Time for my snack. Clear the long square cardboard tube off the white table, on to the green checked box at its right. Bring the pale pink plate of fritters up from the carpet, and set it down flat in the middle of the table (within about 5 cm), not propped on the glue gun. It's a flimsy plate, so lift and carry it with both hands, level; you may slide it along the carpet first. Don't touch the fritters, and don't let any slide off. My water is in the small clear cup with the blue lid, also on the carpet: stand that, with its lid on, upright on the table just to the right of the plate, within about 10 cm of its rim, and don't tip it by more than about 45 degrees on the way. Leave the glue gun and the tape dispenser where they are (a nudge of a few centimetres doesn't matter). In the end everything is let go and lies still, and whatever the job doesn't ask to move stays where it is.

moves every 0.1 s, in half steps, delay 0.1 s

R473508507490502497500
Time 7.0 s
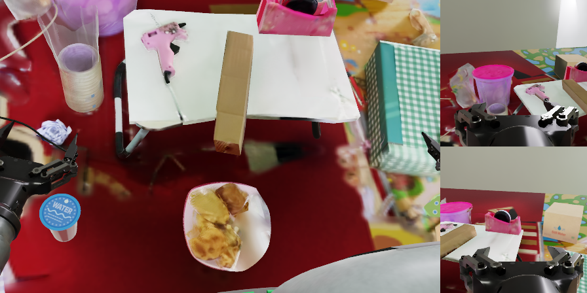C557 R623670381465527590593498536097e626654226 L455671361512527596599499488097e476646204

R444518515479506494500
R440504514486502498500e530498511
R438500513486502498500e541496518
R436520513478504491500
R418508518479502494500
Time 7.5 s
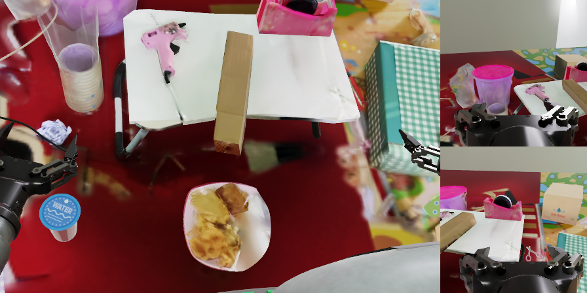C557 R613675383472543586595500531097e633654231 L455671361512527596599499488097e476646204

R420510518478502496500e710430601
R420526510474500488500e738398657
R419532508471500485500e679412688
R420540504467500484500e614432702
R422538504469500485500e554454695
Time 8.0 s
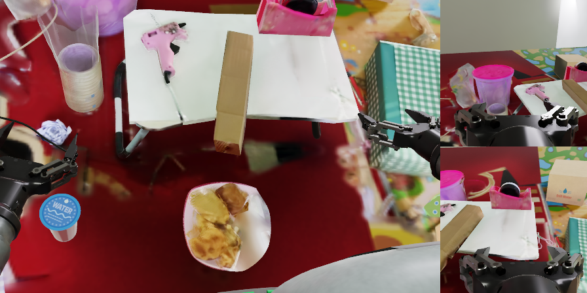C557 R595677389478559578597504524097e663645258 L455671361512527596599499488097e476646204

R431532507475500486500
R431530509476502491500
R426526512475504493500e453502634
R429524515475504493500e441502622
R429526515485504494500
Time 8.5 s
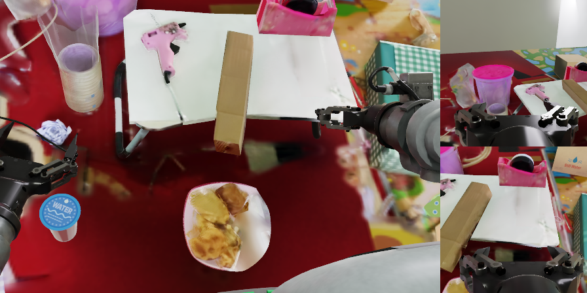C557 R579683392487577562598501519097e662641296 L455671361512527596599499488097e476646204

R426524518495506494500
R419526512497508495500e423520565
R445516509499506498500e458494557
R450518508499504496500
R444522513500508492500
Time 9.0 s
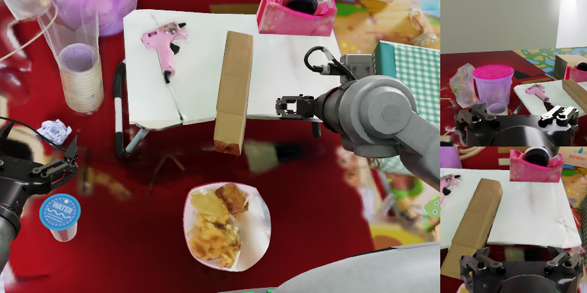C557 R563687396495580560599497513097e646644313 L455671361512527596599499488097e476646204

R423522515502508494500e420504554
R444516507e456484550
R452518509500504494500
R446522513500508492500
R432520513502506494500e440442583
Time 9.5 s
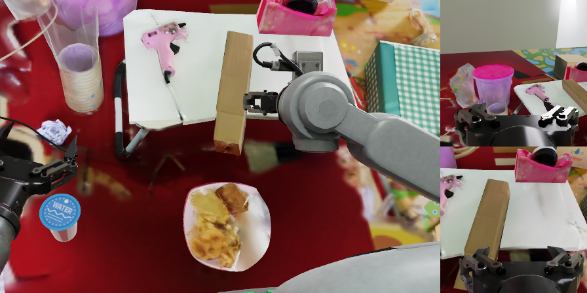C557 R550691399503580561600492506097e632643324 L455671361512527596599499488097e476646204

R456514514502504492500
R465518506500504494500
R466512509
R471510508501502496500
R478510504501504496500e469480522
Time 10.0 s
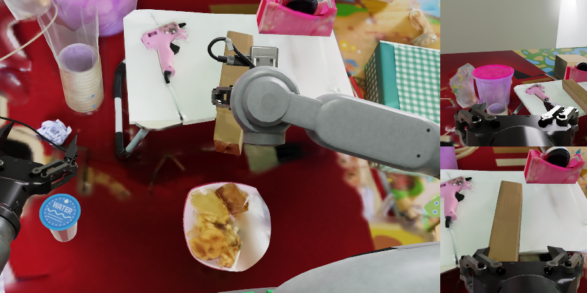C557 R539694402508579561599489502097e621633337 L455671361512527596599499488097e476646204

R482506505e474476524
R486504506
R487506502501502498500
R484504504
R484504504e478476519
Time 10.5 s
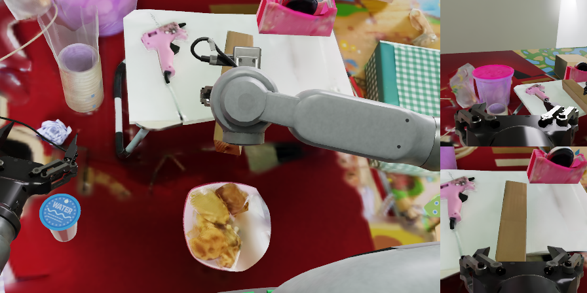C557 R535696403511578562599487499097e615630341 L455671361512527596599499488097e476646204

R489504503e483468522
R496500505
hold
hold
hold
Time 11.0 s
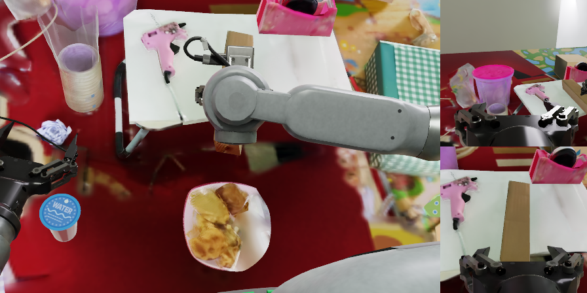C557 R533696404511578562599487499097e612627344 L455671361512527596599499488097e476646204

hold
R503516518501502498500
R506534535
R512544543
R514546539e493494504
R513546535e490494505
R512542537
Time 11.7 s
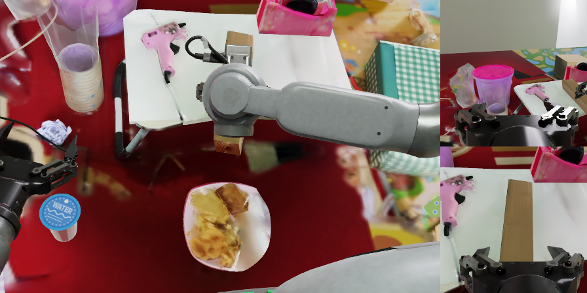C557 R534705412512578562599487498097e610627344 L455671361512527596599499488097e476646204

R510538530
R510532524
R505520510500500500460
R503508503500500500460
R501502498500500500460
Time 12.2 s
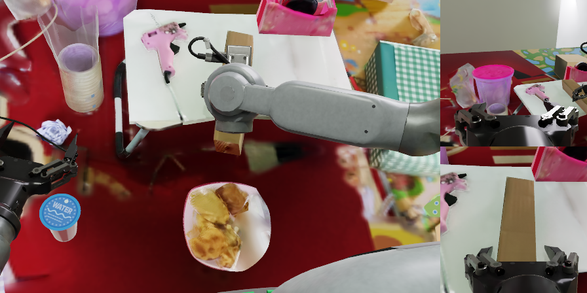C557 R536711418512578562599486498078e608627344 L455671361512527596599499488097e476646204

R500502500500500500473
R501502498500500500484
R501504498498500499488
R501504496498500499489
R501504496498500499489
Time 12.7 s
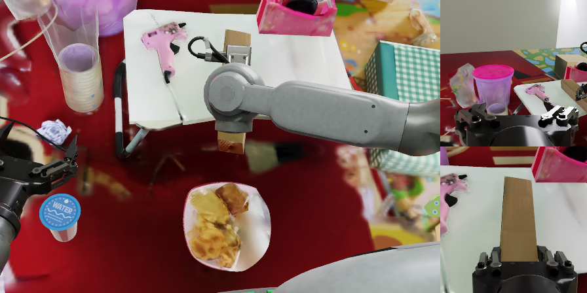C557 R535711418512577562599486498053e608627344 L455671361512527596599499488097e476646204

R509478492
R516452488
R533430493
R545426496501500502491
R534454499502500501491
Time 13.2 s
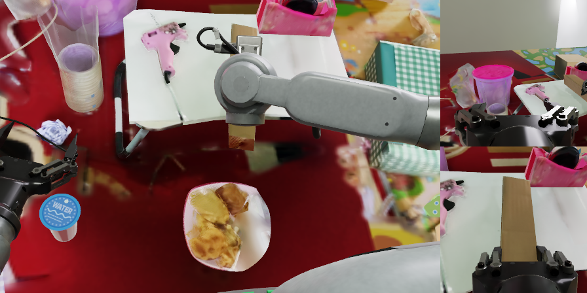C557 R540702416512578561599486498051e614624345 L455671361512527596599499488097e476646204

R512482501500500500491
hold
hold
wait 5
R529498502
R557498506
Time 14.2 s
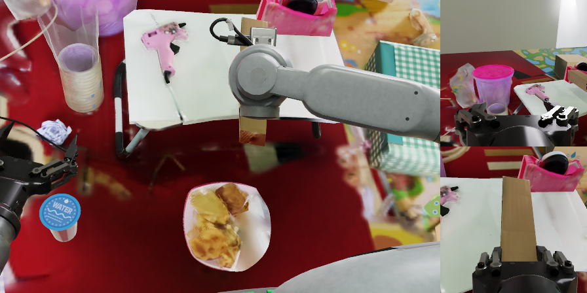C557 R543698416512578561599486498051e620622345 L455671361512527596599499488097e476646204

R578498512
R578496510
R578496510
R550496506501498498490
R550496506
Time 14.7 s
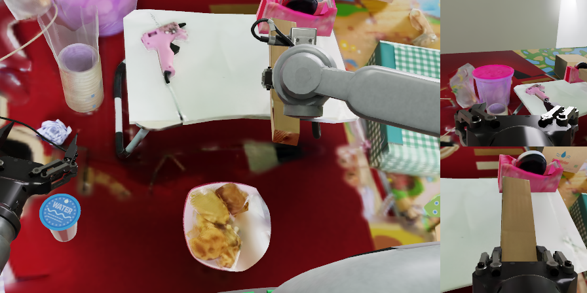C557 R560697418512578561599486498052e634619342 L455671361512527596599499488097e476646204

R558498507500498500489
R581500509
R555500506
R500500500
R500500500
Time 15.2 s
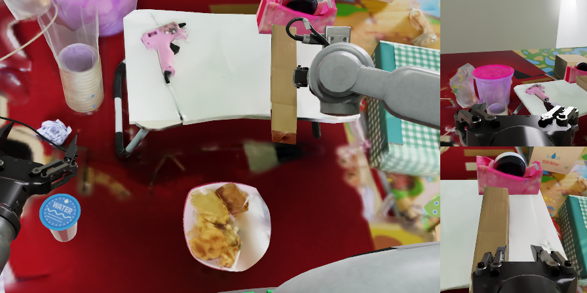C557 R573696420513578561599485498041e644616339 L455671361512527596599499488097e476646204

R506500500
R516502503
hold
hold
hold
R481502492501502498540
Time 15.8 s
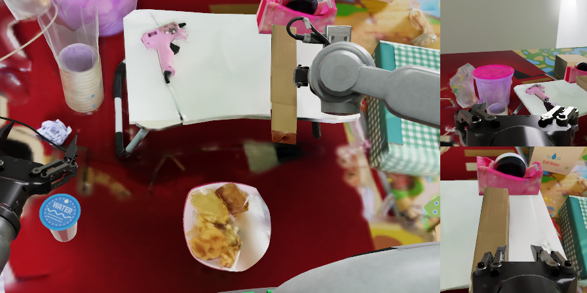C557 R573696421512578561599485499041e643616339 L455671361512527596599499488097e476646204

R465502486499502496540
R450504479499500496540
R452504480500500494526
R454512485500500494515
R455518491500502494506
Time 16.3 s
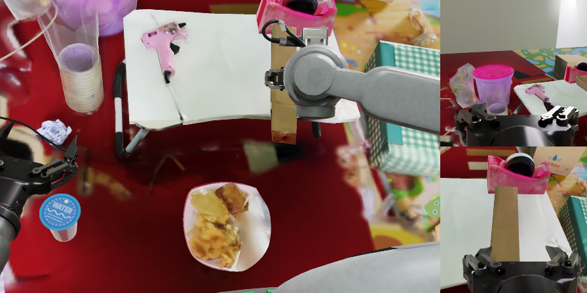C557 R564696417516577562598481498093e635618342 L455671361512527596599499488097e476646204

R480536511e461502514
R498550529e476500510
R519556541
R519554541
R516550532
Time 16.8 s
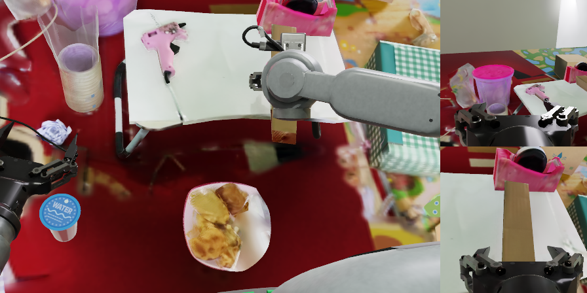C557 R561705423518577562598480497096e627619344 L455671361512527596599499488097e476646204

R515542527
R508524515500500500460
R505510504500500500460
R502504499500500500460
R502504499498500499473
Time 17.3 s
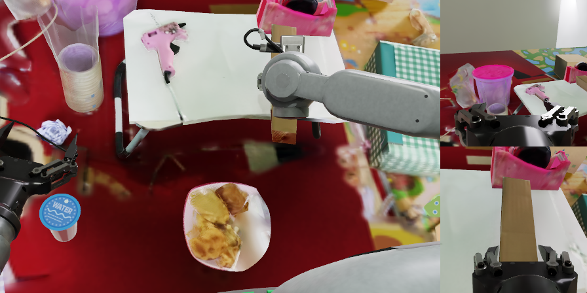C557 R563711428518577562598480497062e625621344 L455671361512527596599499488097e476646204

R502504499498500499484
R502504499500500500489
R501504498500500500490
R501506498500500500490
R501506496
R505478489
R510452480
R523428480
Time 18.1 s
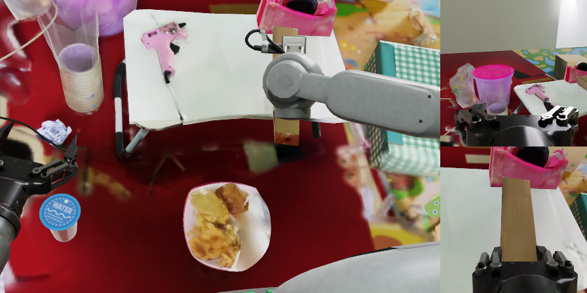C557 R564709426519577561598479497051e627620344 L455671361512527596599499488097e476646204

R533420478
R527452487
R507480498
R498496499
R498496499
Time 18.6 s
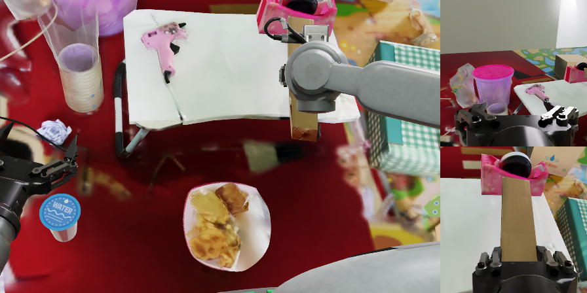C557 R569699423518577561598479497051e635616343 L455671361512527596599499488097e476646204

R498496499
R500496500
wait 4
R529496502
R557496504
R577494508
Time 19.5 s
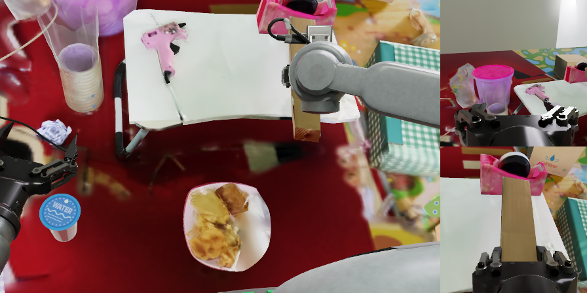C557 R572698422518577561598480497051e638615342 L455671361512527596599499488097e476646204

R579496506
R578496504
R580498505
R579498508
R579500508
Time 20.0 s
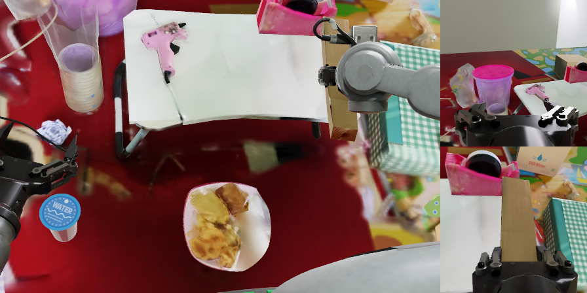C557 R590697424518577562598480497051e651611337 L455671361512527596599499488097e476646204

R551500504
R550504508498498499490e528500477
R556504514e531500472
R580504519
R552502513
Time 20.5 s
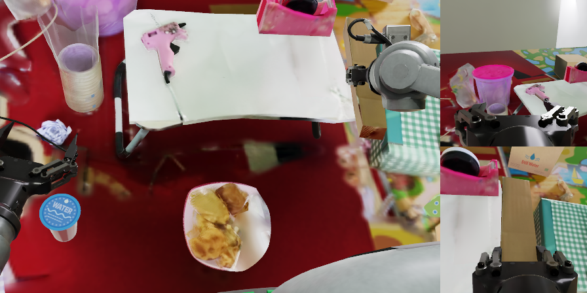C557 R605697427517577561598480499051e660609331 L455671361512527596599499488097e476646204

R550506515
R556510521
R581510528
R554506516
R549508518
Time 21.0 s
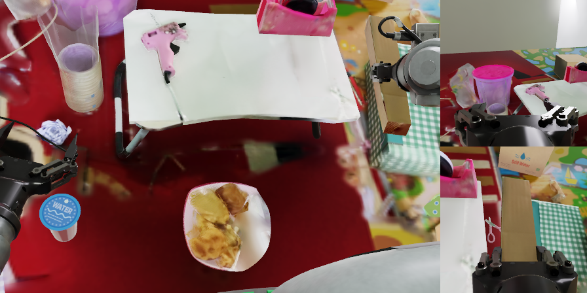C557 R618698432517577561598480498051e665606327 L455671361512527596599499488097e476646204

R553514526500498500490
R577516535
R555510520
R548510522
R552516530
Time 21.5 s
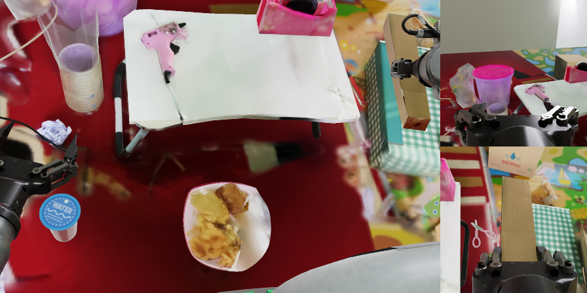C557 R630701437516577562598480499051e667605325 L455671361512527596599499488097e476646204

R570518537501500498490
R546512522
R542520521
R544532527
R564540531
